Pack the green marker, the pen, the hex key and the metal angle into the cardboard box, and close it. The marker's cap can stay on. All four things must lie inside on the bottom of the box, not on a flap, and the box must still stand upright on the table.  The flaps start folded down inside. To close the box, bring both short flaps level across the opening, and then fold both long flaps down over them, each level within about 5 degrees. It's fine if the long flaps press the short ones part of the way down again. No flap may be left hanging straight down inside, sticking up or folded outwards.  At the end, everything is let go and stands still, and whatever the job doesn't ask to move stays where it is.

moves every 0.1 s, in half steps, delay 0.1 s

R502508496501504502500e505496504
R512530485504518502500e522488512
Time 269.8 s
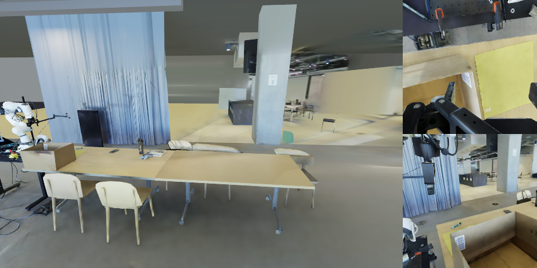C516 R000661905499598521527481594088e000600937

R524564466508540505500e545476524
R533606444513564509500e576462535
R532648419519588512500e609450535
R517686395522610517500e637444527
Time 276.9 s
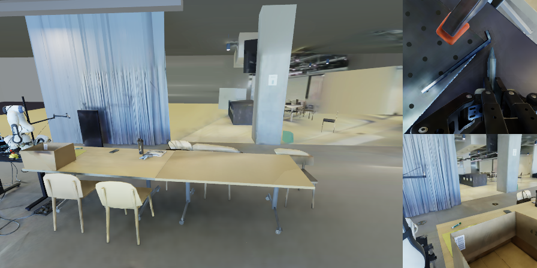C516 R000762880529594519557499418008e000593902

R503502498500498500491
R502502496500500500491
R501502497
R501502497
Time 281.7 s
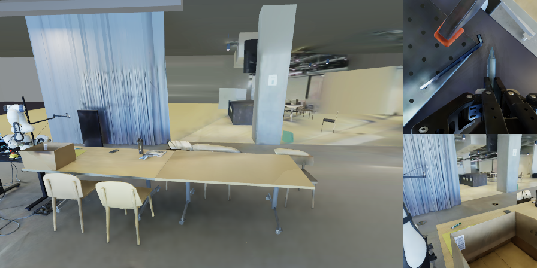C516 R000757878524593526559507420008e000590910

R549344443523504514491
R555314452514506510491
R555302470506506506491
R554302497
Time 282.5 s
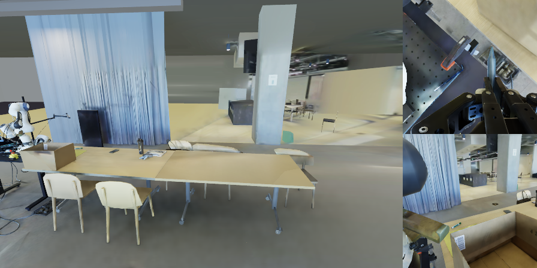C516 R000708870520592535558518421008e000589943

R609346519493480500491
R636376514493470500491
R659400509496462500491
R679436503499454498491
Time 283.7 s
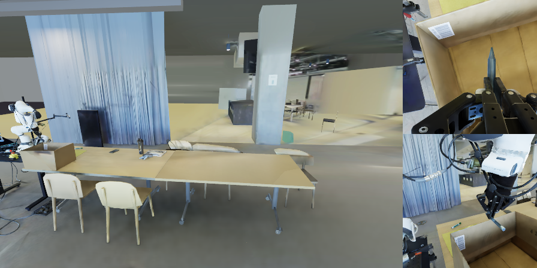C516 R000687870498596528596510472008e000591918

R651634488502456496491
R612660491502466496491
R587672495504474495491
R557678500504484495491
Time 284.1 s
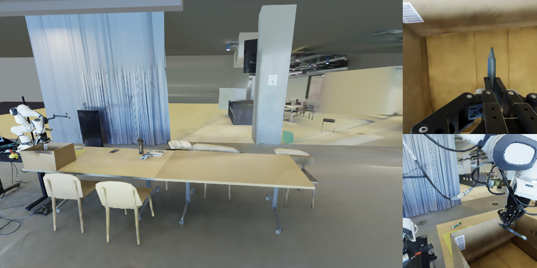C516 R000710868493596527599510489008e000600903

R540676503504488495491
R527676505502492496491
R520676506502494496491
R516680507502494496491
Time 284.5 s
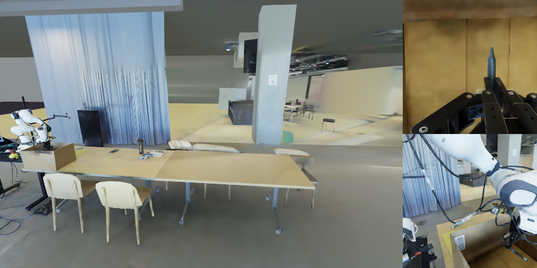C516 R000737867492596528599510492008e000611894

R514682510502494496491
R514662508501494497491
R517642508500496496491
R522606505500496496491
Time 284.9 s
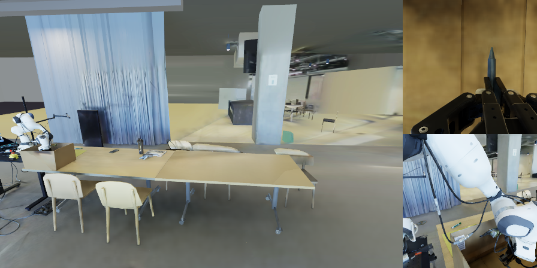C516 R000763868492596528599511492008e000622887

R524580504500496496491
R524544501500496496491
R522518501500496496491
R520502502500496496491
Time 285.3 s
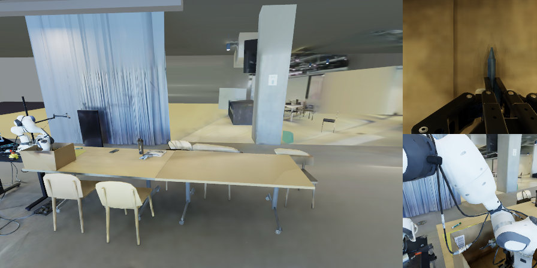C516 R000774868492596528599511492008e000630885

R518494503500496496491
R517494504500496496491
R513496506501494497491
R511498507
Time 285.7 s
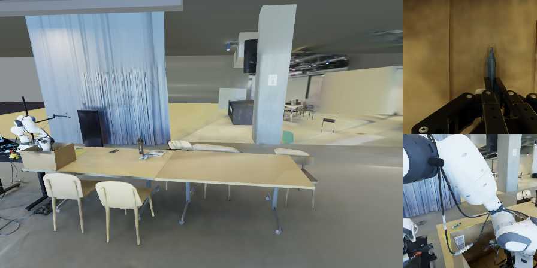C516 R000773868493596528599510493008e000630885

R508498505
R504500502
hold
hold
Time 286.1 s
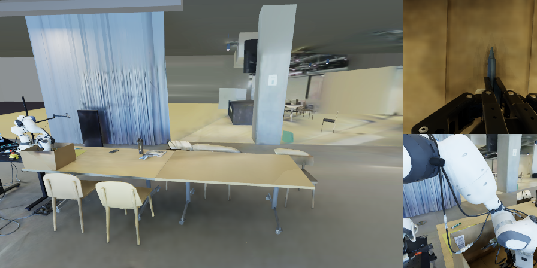C516 R000773868493596527599509495008e000630885

hold
hold
hold
hold
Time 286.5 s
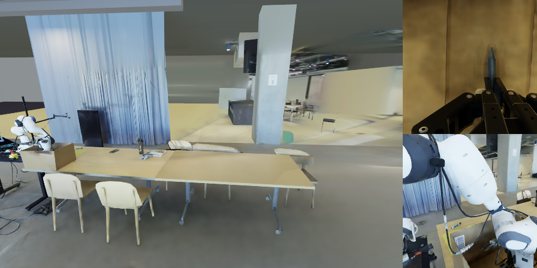C516 R000774868493596527599509495008e000631885

R499498503
R500498504
R500498504502502499516
R499498503502502499516
R499498503502500499516
R498498501500500500507
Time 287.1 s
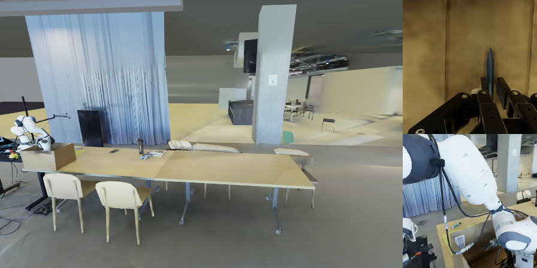C516 R000773868493596528599509494024e000630885

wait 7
R498460501
R498422501
R498368501
R495328503
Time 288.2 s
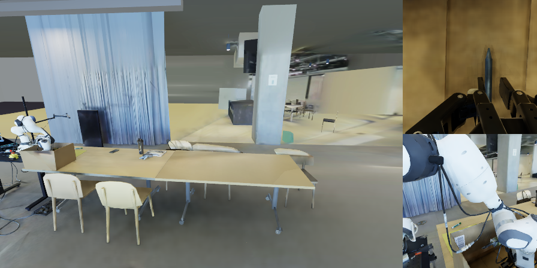C516 R000768868493596528599509495024e000627887

R488302503
R482296504
R475300506
R475308509
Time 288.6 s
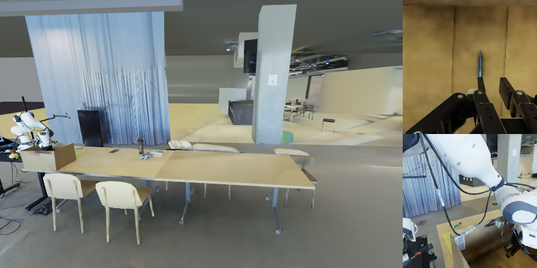C516 R000739867493596528600508496024e000614893

R464314511501498502500
R458318512501494502500
R435328517504482502500
R417336519508470502500
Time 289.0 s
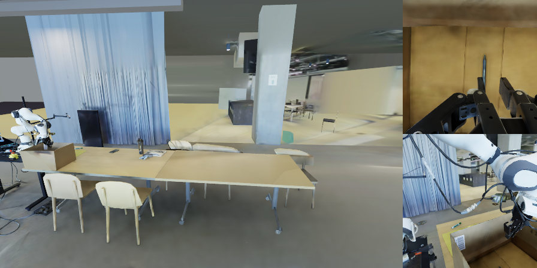C516 R000711868491595529600510499024e000603901

R387362526511452503500
R363384529514440503500
R339422537515430502500
R324452544517426504500
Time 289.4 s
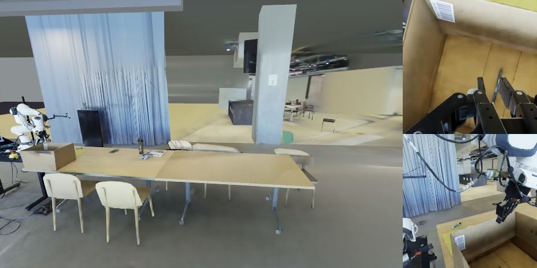C516 R000691872481593532596511527024e000595909

R314480546517422504495
R308496544514420503495
R303512536512420504495
R297520530511420503500
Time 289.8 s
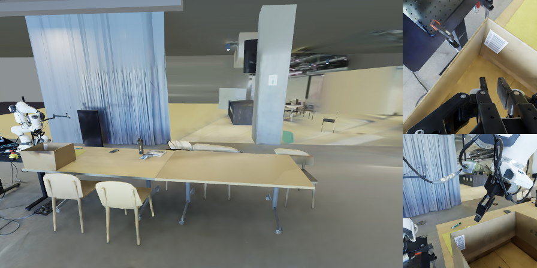C516 R000688880467588533577506563019e000590919

R297536519509424504500
R296550510508428502500
R307572493506438501500
R320592480502444499500
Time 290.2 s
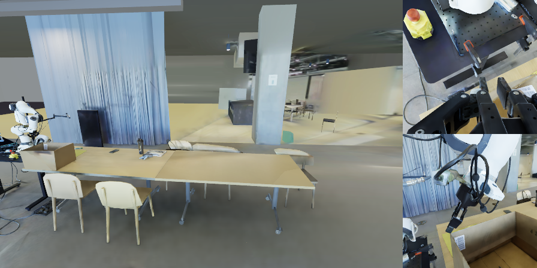C516 R000693884453584527550500587018e000588930

R338614464498456497500
R353628453498466497500
R371640441497478495500
R387646432495484496500
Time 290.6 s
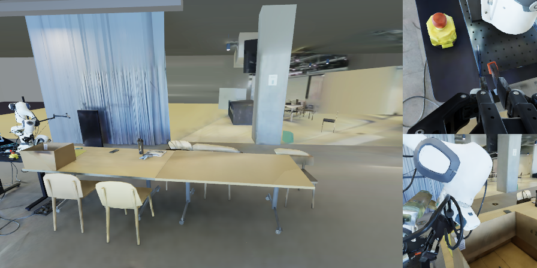C516 R000711880449584520534498594018e000588934

R402650434495490496500
R412654439496492498500
R436638477
R455622511
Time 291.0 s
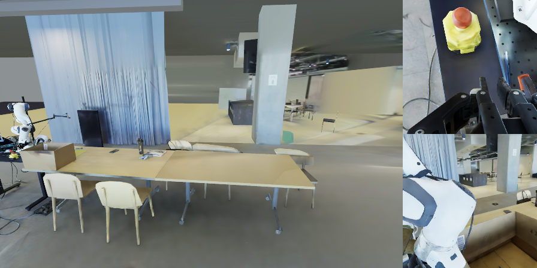C516 R000731873450584518531498595018e000588926

R479592542
R493568556494498499500
R500552564492498498500
R505544568490498499500
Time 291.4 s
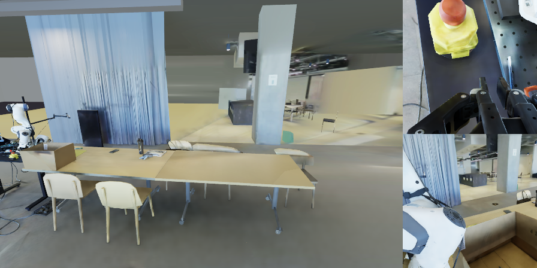C516 R000743881449584521531495595018e000589918

R507542571492498498500
R507542576492498498500
R508532554492500495500
R510522531492500495500
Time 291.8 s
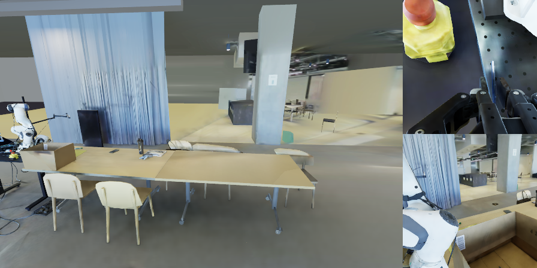C516 R000748892448583518529497596018e000589919

R512512511494502494500
R513508501495502496500
R514506500495502496500
R512506500495502496500
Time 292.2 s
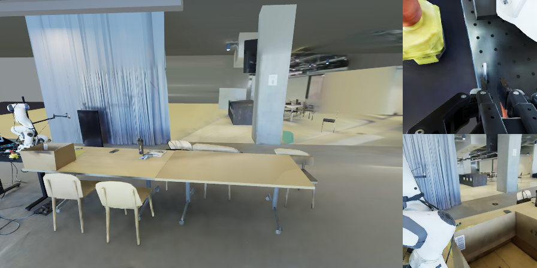C516 R000749893448584518530498596018e000589919

R510506501
R507504503
R504502502
hold
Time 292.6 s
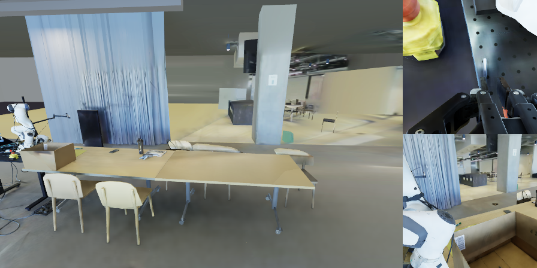C516 R000750893450585517530499595018e000589919

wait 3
R496504500
R491510501
R489512502
R486514500
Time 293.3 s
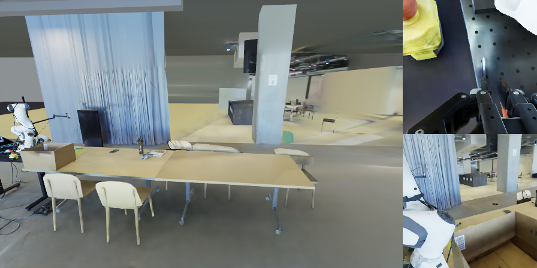C516 R000751894450585517530499595018e000589918

R483516496
R483514492
R480516491
R479516489
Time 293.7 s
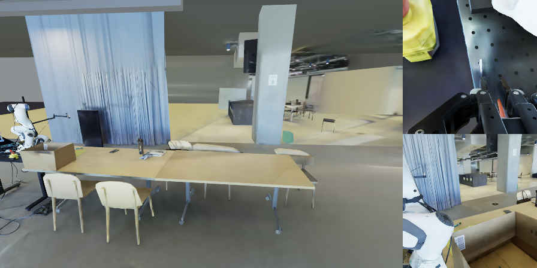C516 R000753895450585517531499595018e000590917

R479514489
R479516489
R479516489
R479516489
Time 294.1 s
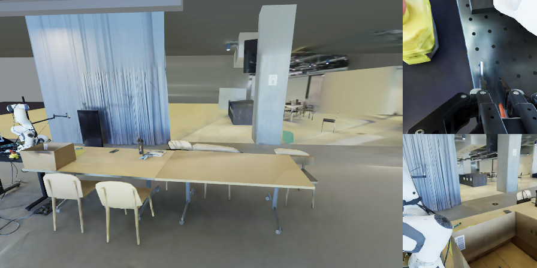C516 R000755895450585517531499595018e000591914

R479516489
R478518490
R480516491
R480516491
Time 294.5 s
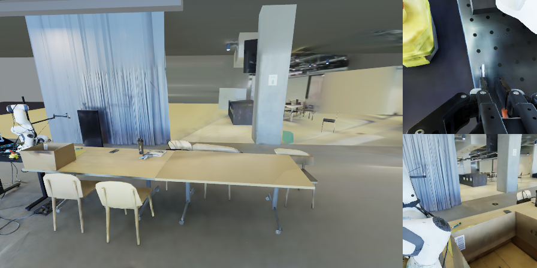C516 R000757896450585517530499595018e000591911

R482516490
R485514491
R486512490
R488510489
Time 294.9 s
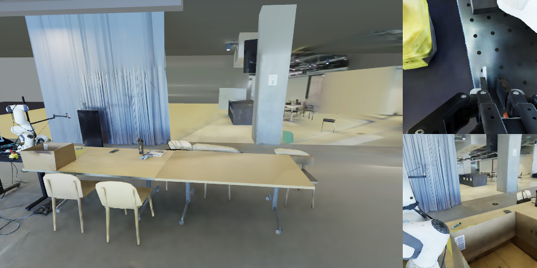C516 R000758896450585517531499595018e000592909

R490510487
R492508486
R500500500500500500500
hold
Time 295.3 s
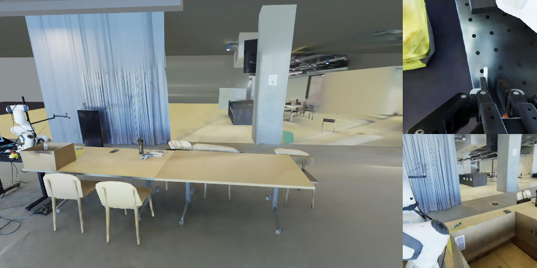C516 R000759896450585517531499595018e000592908

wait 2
R500500500500500500482
R500500500500500500482
R500500500500500500484
R500500500500500500494
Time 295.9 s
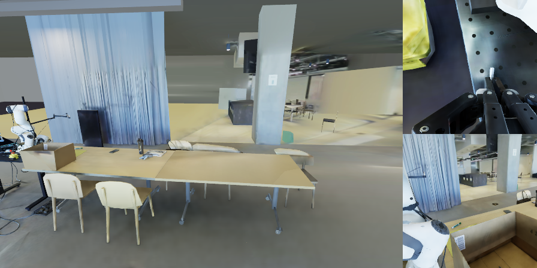C516 R000759896450585517531499595005e000592908

R500500500500500500495
R500500500500500500495
R500500500500500500495
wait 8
R510484496
R519466493
R518466491
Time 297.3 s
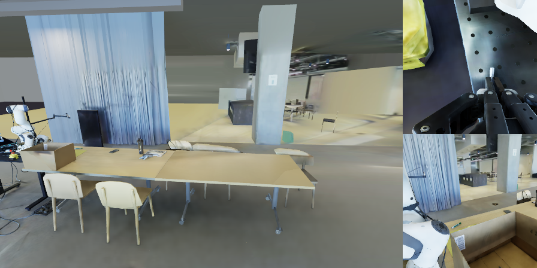C516 R000759897451585518533499594005e000592909

R509468485
R502474485
R497480488
R496482490502496503495
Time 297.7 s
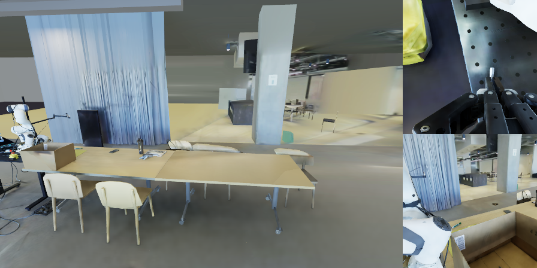C516 R000757897451586518533499594005e000591912

R495484492502494503495
R497486492
R500490493
R501494494
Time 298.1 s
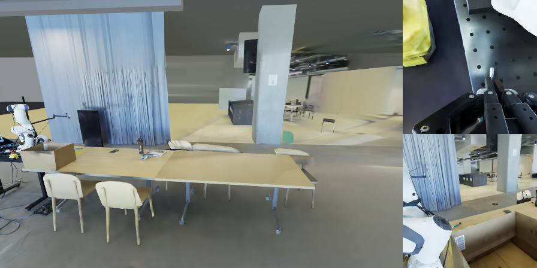C516 R000755896450585517531499595005e000591914

R502498496
hold
hold
hold
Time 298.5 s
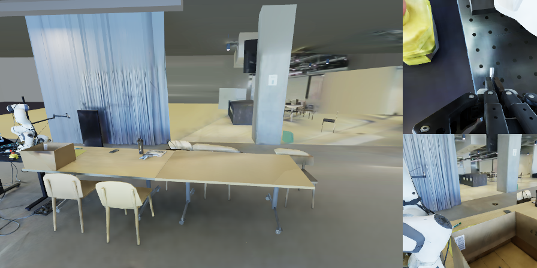C516 R000754895450585517530499595005e000590915

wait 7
R513476483
R524448464
R524426414
R516412372
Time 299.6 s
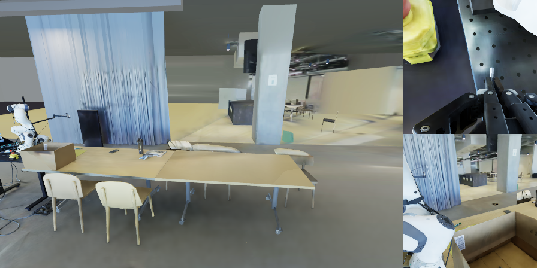C516 R000751892449584519531498595004e000590916

R514394357
R511382356
R530364415
R550350474
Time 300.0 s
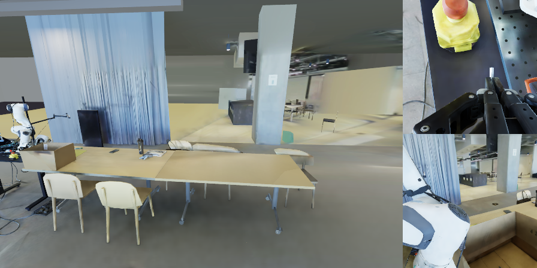C516 R000736873449584519531498595004e000588922

R566340527
R573334553494498499495
R579334562493500497495
R580338561492502498495
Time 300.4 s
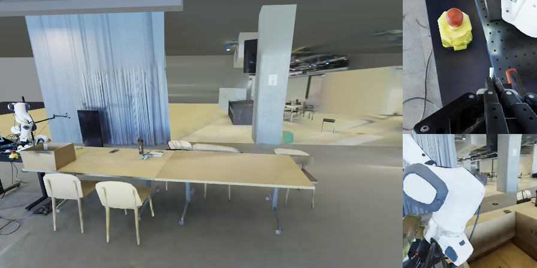C516 R000713878449584520532496595004e000588933

R594350548489514497495
R609362535487526499495
R632388514485546498495
R649408497483560499495
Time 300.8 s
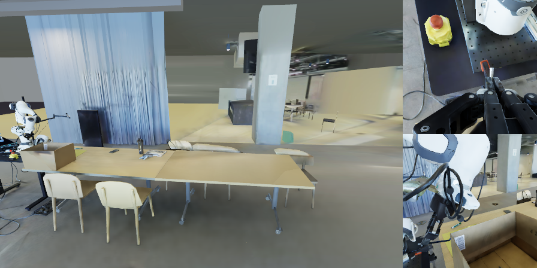C516 R000691886453586521539499592004e000588940

R659438476481572500495
R666462460482580502495
R666486445483586503495
R664500438485588502495
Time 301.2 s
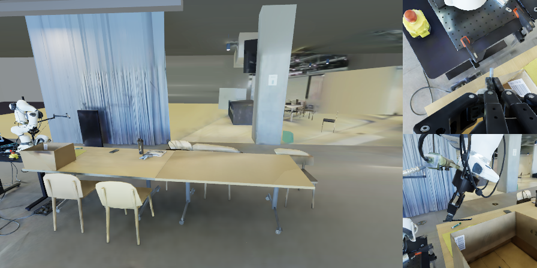C516 R000682885465590526568506573004e000588933

R663516433484590501495
R666528429482590497495
R665552432480588498495
R662570434480588498495
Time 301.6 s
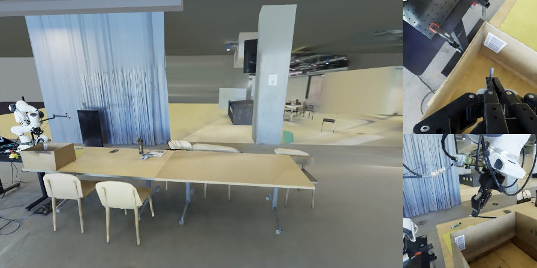C516 R000685878478592531592509538004e000590919

R645606442483578499495
R628634448485570498495
R596662461490554499495
R570676468491540501495
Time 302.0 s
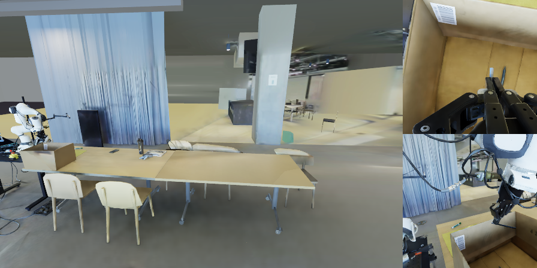C516 R000701871490595530600509504004e000596908

R542686476494526501495
R519692478492516503495
R502694480492510503495
R496694482492508503495
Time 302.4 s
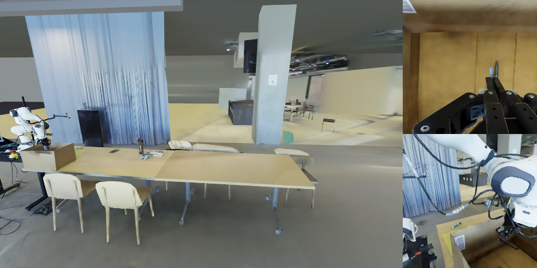C516 R000728870494595532600508495004e000604898

R494692483491506501495
R494690483491504501495
R495670484491502501495
R496650486492502503495
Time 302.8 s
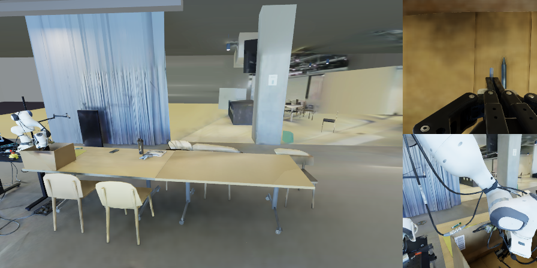C516 R000755870494595531599509493004e000615890

R501616483491500501495
R506590480491500501495
R508554479493500500495
R508528479493500500495
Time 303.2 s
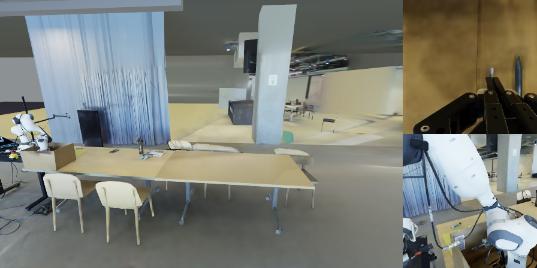C516 R000771871493595531599510493004e000623886

R506512480493500500495
R504504481492500498495
R503504482493500500495
R499504484493500500495
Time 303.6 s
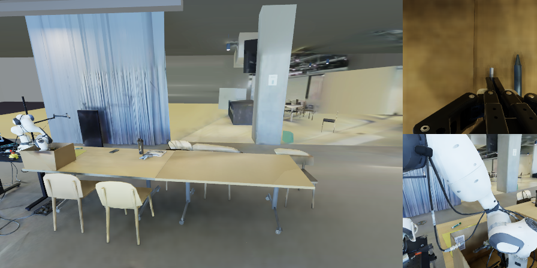C516 R000772870494595531599509493004e000625885

R499504487493500500495
R499504491
R498504497
hold
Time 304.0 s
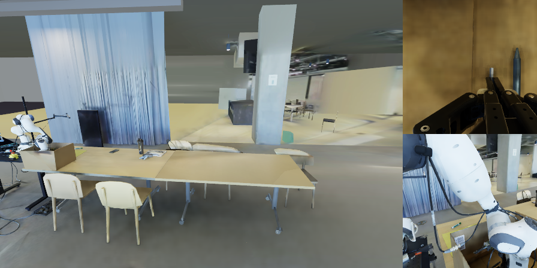C516 R000772868494596528599509493004e000625885

R497502502
R497500502
hold
hold
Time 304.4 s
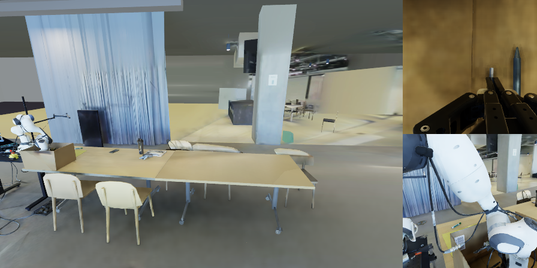C516 R000773868494596528599509493004e000625885

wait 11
R498498501500500500516
R498498501500500500516
R498498501500500500516
R500498500500500500507
